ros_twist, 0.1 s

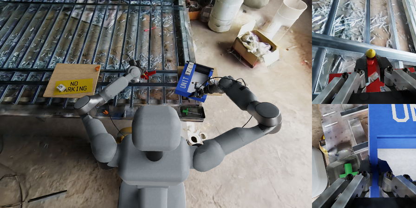R 519 -259 144, 20 58 -79, 94 -34 -1, 10. L 741 88 164, 69 -20 -69, 11 -92 38, 13. Camera -197 8 1206, 51 -1 -86, 2 -100 3

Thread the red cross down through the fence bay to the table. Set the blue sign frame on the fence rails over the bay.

right_twist: {linear: {x: 0.003, y: 0.009, z: -0.011}, angular: {x: 0.00, y: 0.00, z: 0.00}}
right_gripper: {position: 0.000}
left_twist: {linear: {x: 0.031, y: -0.123, z: -0.003}, angular: {x: -0.11, y: -0.07, z: -0.05}}
left_gripper: {position: 0.000}
